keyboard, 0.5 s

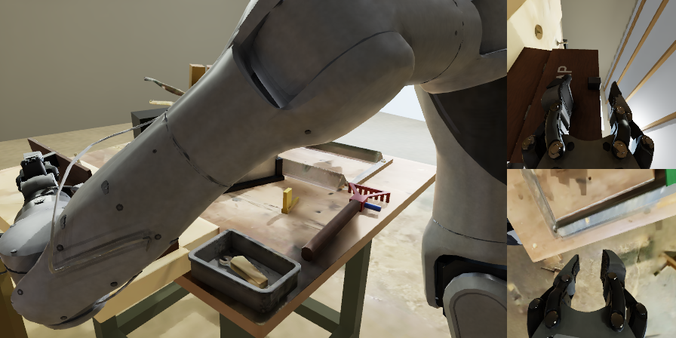R 383 229 1267, -36 91 -21, -50 0 87, 34. L -317 214 516, -52 -4 85, -12 -98 -12, 54. Camera 427, 0 37 93, 100 0 0

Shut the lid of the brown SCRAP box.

L> a11 r3 w18 j1 x40
